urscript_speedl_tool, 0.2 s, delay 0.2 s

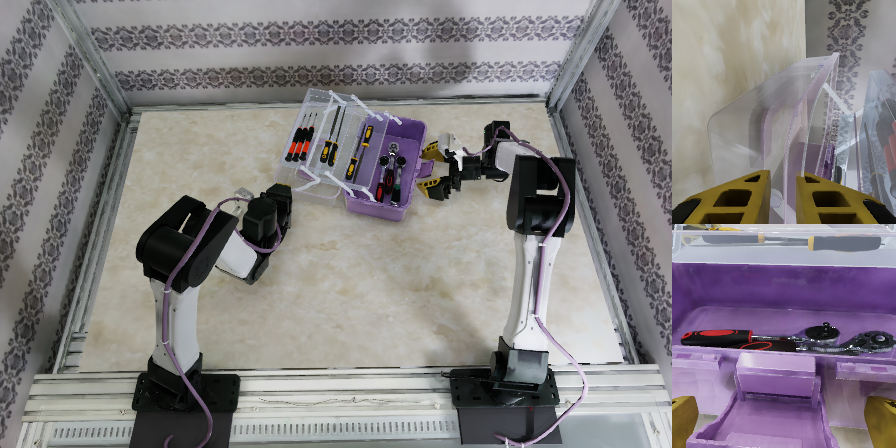R 191 919 667, -95 28 16, 17 2 99, 84. L -133 909 604, 21 30 93, 9 -96 28, 10. Camera 965, -2 87 49, 100 2 0

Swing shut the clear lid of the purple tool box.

speedl(in_tool([0.000, 0.000, 0.000, 0.00, 0.00, 0.00]), a=5) # right
rq_move(24) # right
speedl(in_tool([0.003, -0.011, 0.005, 0.01, 0.01, -0.01]), a=5) # left
rq_move(255) # left
